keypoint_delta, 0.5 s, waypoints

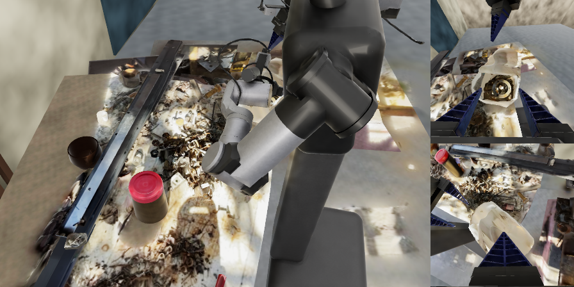R 201 733 1170, -52 81 -27, -22 18 96, 0. L 173 769 1003, 30 47 83, 94 0 -34, 86. Camera 985, 0 73 68, 100 0 0

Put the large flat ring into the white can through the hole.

done
